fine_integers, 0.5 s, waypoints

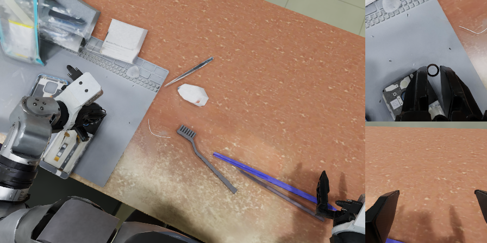R 297 -205 89, 90 27 -35, 27 -96 -5, 81. L 188 297 70, 51 -25 -82, -42 -91 1, 13. Camera 65 27 731, 27 15 -95, 49 -87 0
29746,-20528,8897,-24175,-2979,-16604,8140,18784,29717,6953,28075,-6101,8719,1256

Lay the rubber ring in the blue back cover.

29745,-20519,8909,-24167,-2978,-16604,8140,14769,40582,6411,29717,-1122,9009,628
